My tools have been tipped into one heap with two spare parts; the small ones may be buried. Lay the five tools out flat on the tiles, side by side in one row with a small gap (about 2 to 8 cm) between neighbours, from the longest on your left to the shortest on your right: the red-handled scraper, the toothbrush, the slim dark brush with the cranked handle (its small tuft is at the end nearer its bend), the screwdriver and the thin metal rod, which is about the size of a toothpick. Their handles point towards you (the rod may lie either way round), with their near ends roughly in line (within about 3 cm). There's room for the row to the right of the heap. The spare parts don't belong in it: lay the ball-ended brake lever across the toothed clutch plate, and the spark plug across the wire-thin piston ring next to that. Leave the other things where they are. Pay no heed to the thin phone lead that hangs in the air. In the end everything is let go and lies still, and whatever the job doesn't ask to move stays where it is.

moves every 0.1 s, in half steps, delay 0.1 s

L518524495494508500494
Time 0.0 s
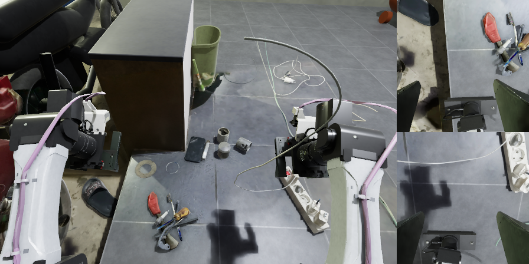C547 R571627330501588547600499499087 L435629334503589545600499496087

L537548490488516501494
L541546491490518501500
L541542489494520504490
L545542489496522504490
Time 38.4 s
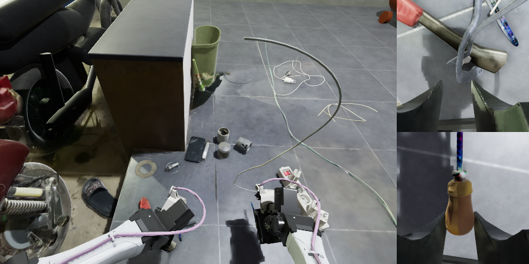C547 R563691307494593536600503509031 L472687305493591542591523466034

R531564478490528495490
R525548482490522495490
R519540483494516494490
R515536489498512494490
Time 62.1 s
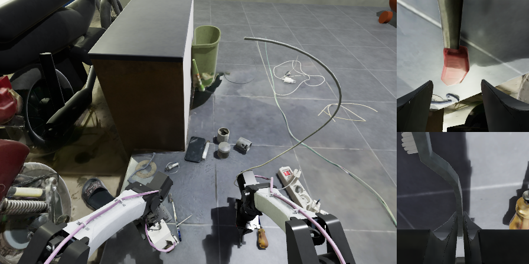C547 R546702313499600505598501481005 L459693325492599511421501438057

R500514498
R502514498
R502514498
R502516498496504496518
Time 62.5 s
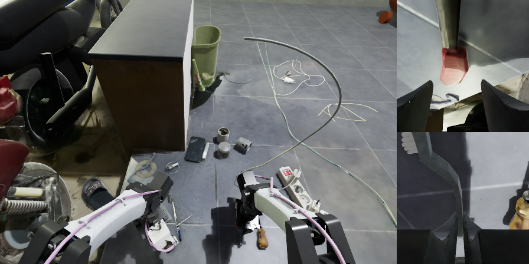C547 R546702313499600505598502481005 L459693325491599510421499439057

R502514498496504496518
R502514498496502496514
R502514496
R500510496
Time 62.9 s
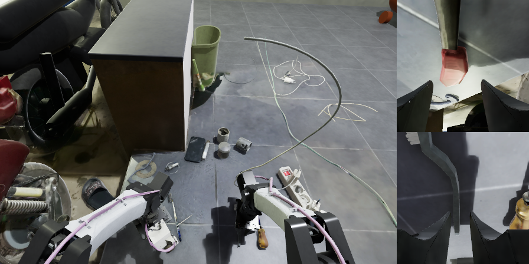C547 R547703313500600504598500480022 L459693325491599510421499439057

R500506496
R500504496
R500504496
R500502496
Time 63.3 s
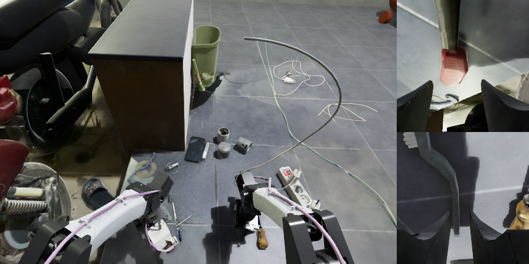C547 R547703313501600504598499480022 L459693325491599510421499439057

R500502496
R500502496
R500502496
R500502496
R500502496
R500502496
R500502496
R500502496
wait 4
R498474508504500502500 L494522494498500502500
R497454516506500502500 L491540491496498502500
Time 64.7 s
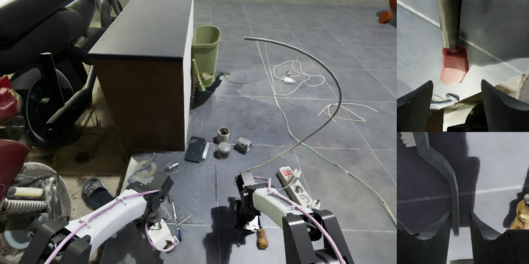C547 R547704313501600503598499480022 L459693326491599511421500439057

R496440526510500503500 L485552483492498503500
R491432542518500505500 L478556471488498505500
R491438542518500505500 L480548471490498503500
R496448524512500503500 L487536479494500502500
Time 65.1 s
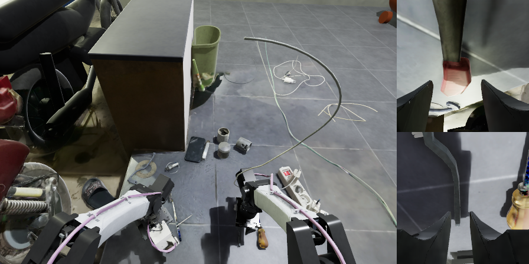C547 R547698314501600503598499480022 L459698326491599510421499439057

R497456514508500502500 L491530485
R497460510506500502500 L493526490496500502500
R497460512506500502500 L493524488
R497460512506500502500 L493522488498500502500
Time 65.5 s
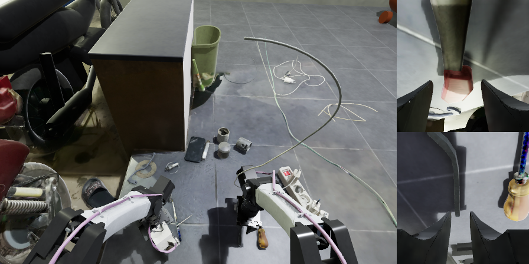C547 R547694312502600501598499480022 L459701327491599510421499439057

R497460512508500502500 L495522488498502500500
R497462512508500502500 L493524486
R497468514510500503500 L491522481
R497472518510500503500 L489520479494500502500
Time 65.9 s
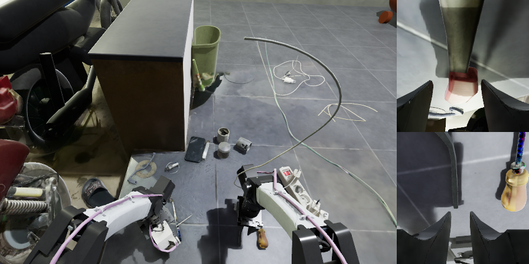C547 R547692311502600500598498480022 L460702328492599512421501439057

R497474518510500503500 L489518479494500502500
R497476518510500503500 L489516479494500502500
R497474518510500503500 L489516481494500502500
R497476518510500503500 L489516481
R497480516508500502500 L493512486
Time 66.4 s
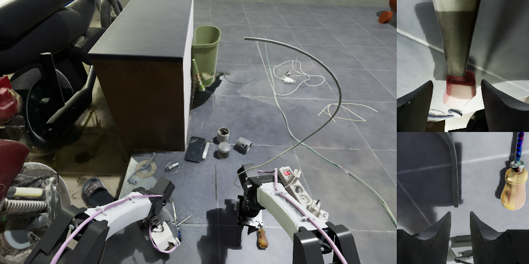C547 R547691312502600501598499480022 L460703327492599511421500439057

R497488510 L497508490
R500496502 L500504496
hold
hold
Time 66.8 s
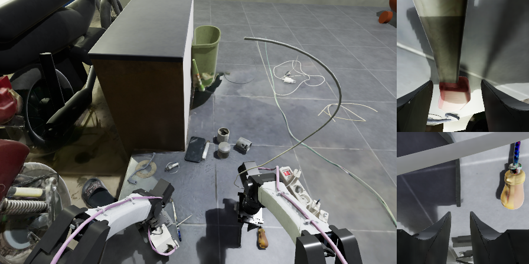C547 R547689313501600504598500480022 L459704325491599510421499439057

hold
L502500500500500500460
L502500500500502500460
L507464512504500498460
L512426525510500495466
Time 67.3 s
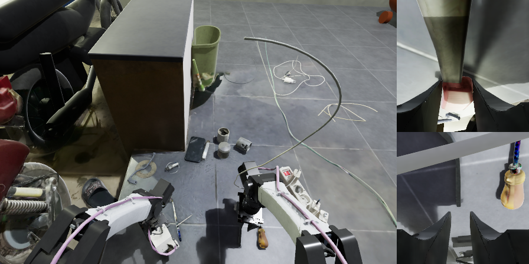C547 R547689313501600504598500480022 L459704325491599509421498439036

L512424527510500495466
L514434531514500493466
L507456514508500497490
L502466504504500498490
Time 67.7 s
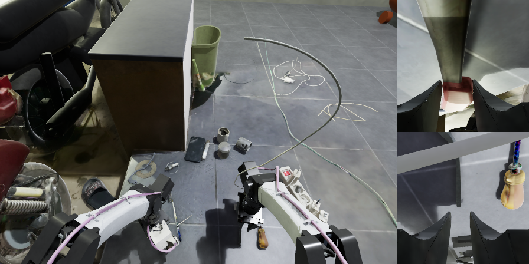C547 R547689313501600504598500480022 L459698326491599510421499439036

L504464506504500498490
L505464510506500498490
L507466516508500497490
L509468521510500497490
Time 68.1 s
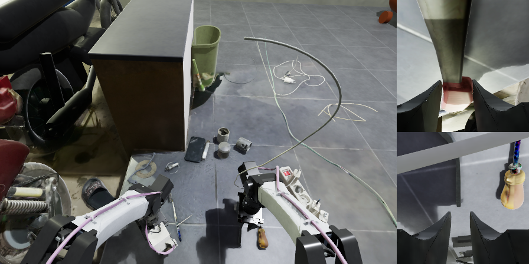C547 R547689313501600504598500480022 L458697323490599506421496439036

L509470521510500497490
L509470521510500497490
L507472520510500497490
L505476516508500497490
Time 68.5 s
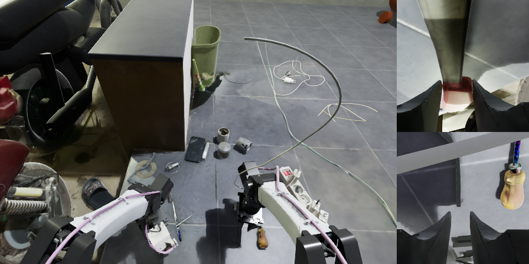C547 R547689313501600504598500480022 L459694325491599509421498439036

L503488508
L502494504
hold
hold
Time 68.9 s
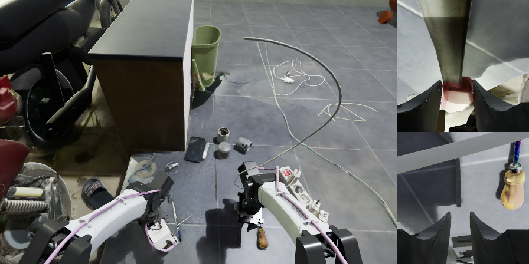C547 R547689313501600504598500480022 L459693326492599510420500439036

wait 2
L517492509504490498490
L535484518506482496490
L543488515504464496490
L538502502500452498490
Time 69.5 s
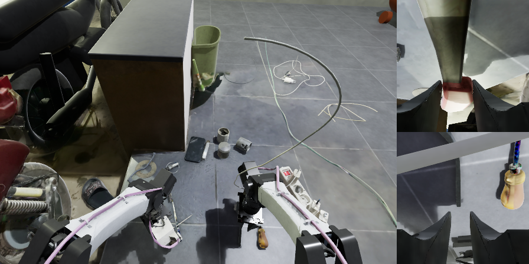C547 R547689313501600504598500480022 L464689329494599514423504436036

L533510492498442500490
L529510490498438500490
L531508490498436500490
L529508490498436500490
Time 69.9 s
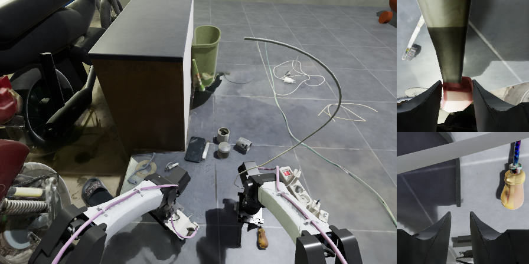C547 R547689313501600504598500480022 L470690328493599510439504421036

L531510490500436500490
L531510490500436500490
L533512488498436502490
L533512488498436502490
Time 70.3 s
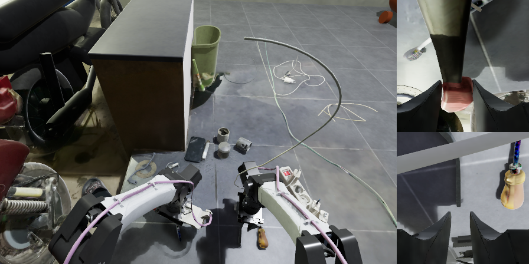C547 R547689313501600504598500480022 L477689328490599507467503406036

L535512488498436500490
L535510488498436500490
L537512488498436500490
L539514486498436500490
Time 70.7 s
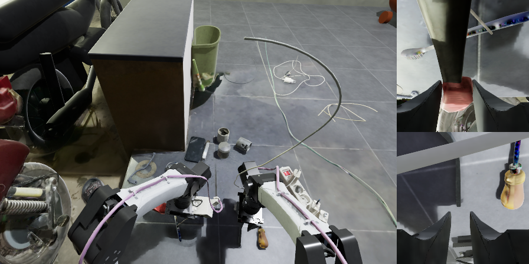C547 R547689313501600504598500480022 L482689328489599504496504400036

L539514484496436498490
L539514482496438498490
L541514483496438498490
L541514483494438500490
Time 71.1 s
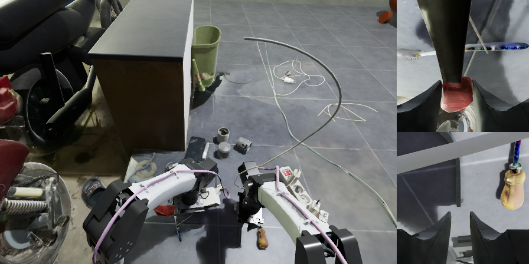C547 R547689313501600504598500480022 L487689327489599501521504402036

L541514483494438500490
L543514485494438500490
L543516483496438498490
L543516483496438498490
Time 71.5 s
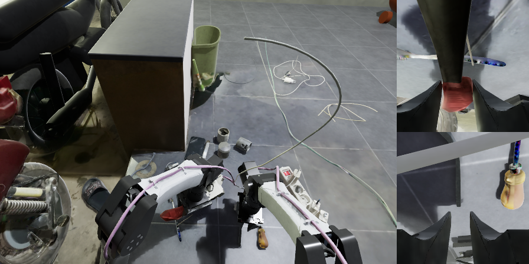C547 R547689313501600504598500480022 L494689326491600497551503414036

L543514483494438500490
L545514485494438500490
L545516485494438500490
L543516483492438499490
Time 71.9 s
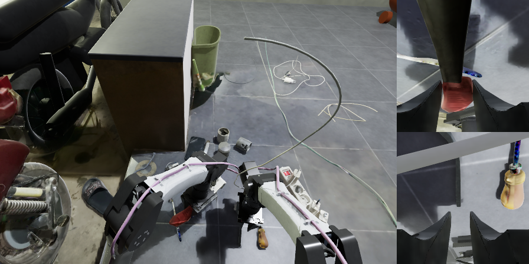C547 R547689313501600504598500480022 L499689326493600495571501429036

L543516483492438501490
L545516485492440501490
L545514485492440499490
L545514485494440500490
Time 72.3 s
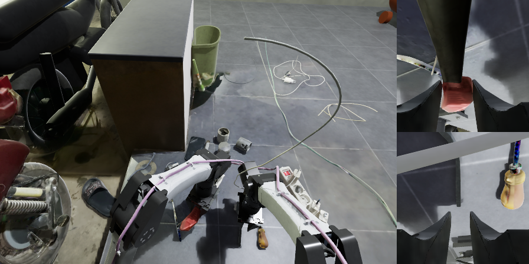C547 R547689313501600504598500480022 L505689325496600493588500452036

L545516485492438499490
L545520485492440501490
L527550478490450505490
L510576469487460509490
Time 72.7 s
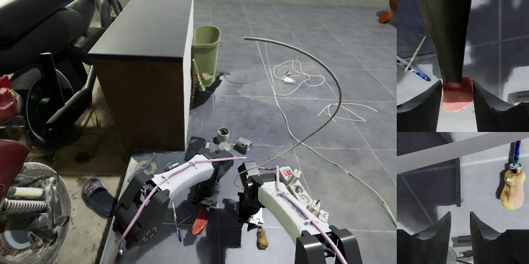C547 R547689313501600504598500480022 L512689324500600491598498481036

L493598459483468513490
L483600457481478515490
L486592465485486513490
L495556486492490505490
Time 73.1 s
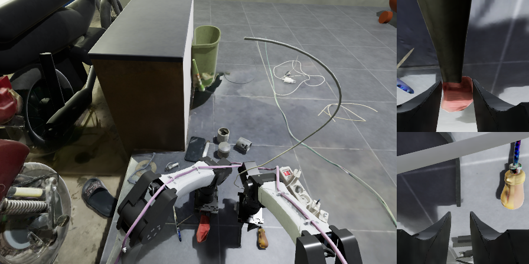C547 R547689313501600504598500480022 L512699322499599488600500492036

L498526500496492502490
L498516500496494502490
L498516498496494502490
L500516496498496502518
L500516496498496502518
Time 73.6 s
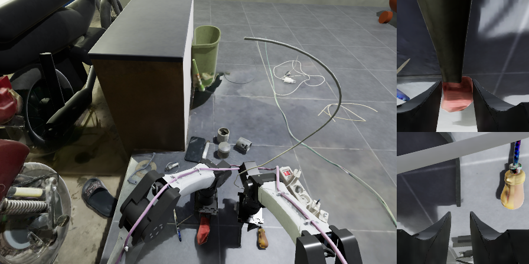C547 R547689313501600504598500480022 L512702321499599487600500493036

L500516496496496502516
L498516496
L500516496
L498514496
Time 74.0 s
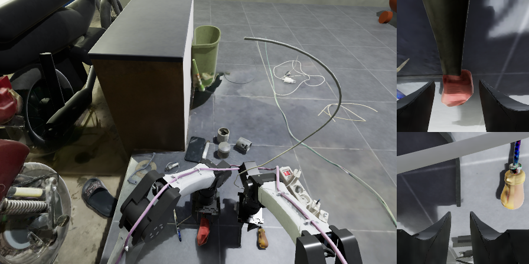C547 R547689313501600504598500480022 L512703321499599487600500494052

L498512496
L498506498
L496504498
L504474504502500498500
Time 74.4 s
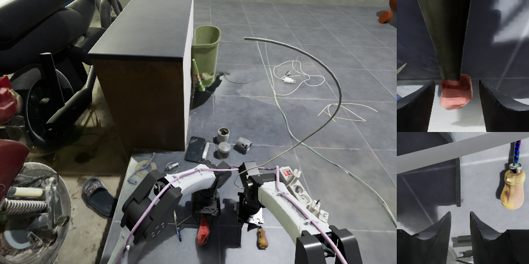C547 R547689313501600504598500480022 L512704321499599486600501495052

L509444513506500494500
L517424519509500491500
L500410524513498491500
L481398523515496491500
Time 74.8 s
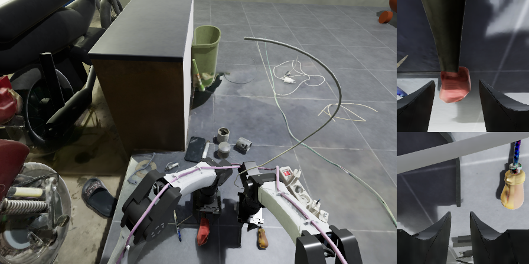C547 R547689313501600504598500480022 L513700322498599485600501495052

L462392526516494493500
L472416526514496493500
L459440515512498497500
L442460502510502501500
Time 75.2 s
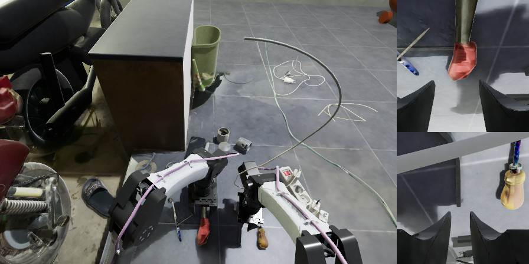C547 R547689313501600504598500480022 L509688324502599489600498500052

L418466491508502506500
L409470488505502508500
R477496511502506500500 L406464496510502507500
R454492523504512502500 L404456502514502505500
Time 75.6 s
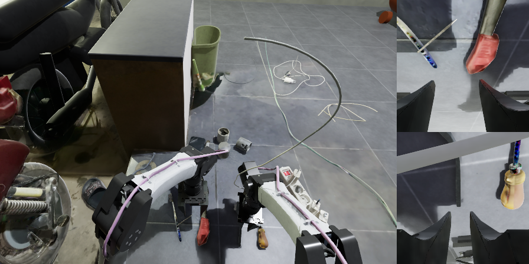C547 R546689313501600504598500480022 L498685323501599490600499502052

R438488534506516502500 L405450506518502505500
R424490535504526504500 L405448506518502505500
R414498531500534504500 L404450504516502505500
R412502527498540504500 L404454502516502505500
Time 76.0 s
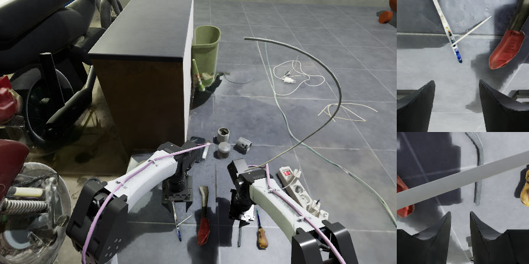C547 R536688316500600505597501474022 L485678325502600497600498505052

R408504524498544504500 L404454502516504507500
R408502524498546504500 L404454500514504507500
R408502524498546504500 L404456500514504507500
R410504524498544504500 L408452502516504507500
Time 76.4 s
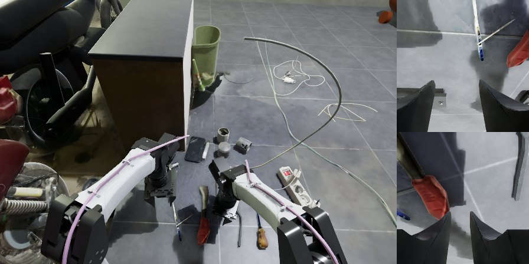C547 R522688319499600504591503458022 L471671327502600504600498508052

R410504524498544504500 L412448504518506507500
R412506523498542502500 L415442509520506505500
R433504520498534502500 L435452508518506505500
R437504518498534502500 L437448512520506505500
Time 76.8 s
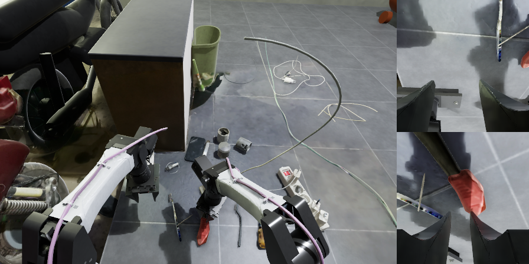C547 R510689321499600504582503443022 L459665328501599511599498510052

R439504518498532502500 L439444514520506505500
R435506516498528502500 L437442514520504505500
R443508514498526502500 L447444511520504505500
R453506513498522502500 L458452505518506505500
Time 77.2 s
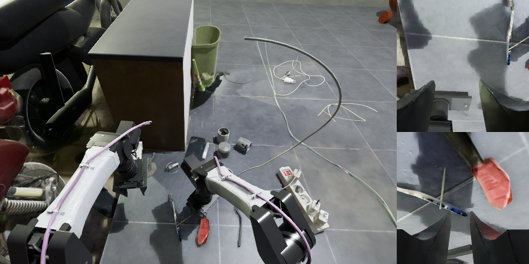C547 R502689323498600503575503434022 L451660331501598518599497510052

R461506512500518500500 L466458502514506505500
R467508508498518498500 L468466498510506505500
R474512506496516498500 L470474496508504504500
R476514506496516498500 L472478492506504504500
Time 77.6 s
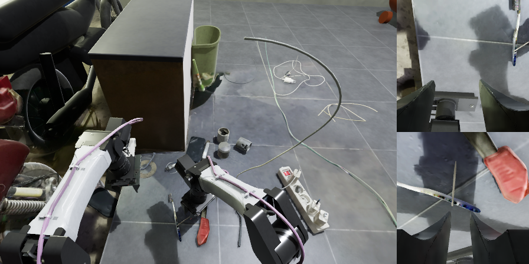C547 R498689323498600502570503429022 L448658331500598519600498510052

R478514507496516498500 L475478490506504504500
R476514504498514498500 L475478490506504504500
R476514504498514498500 L473480490506504504500
R480512505498510498500 L479480491506504504500
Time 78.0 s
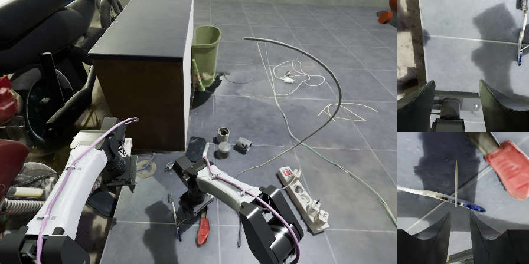C547 R497690323499600501565501424022 L444658331499598519600499510052

R484510507498508498500 L485480491506504504500
R486508507 L491480491506504504500
R486508505 L491480491506504502500
R488508505 L491480491506504502500
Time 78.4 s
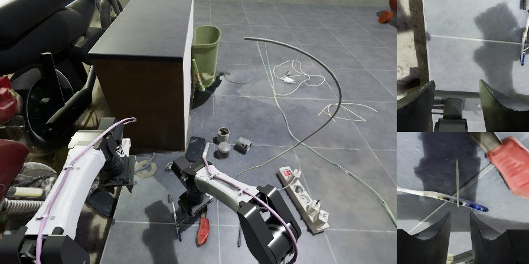C547 R496691323499600500563501422022 L443658331499598519600499509052

R488508505 L491480491506502502500
R492506503 L494482494506502502500
R494504502 L496488498
L498494500
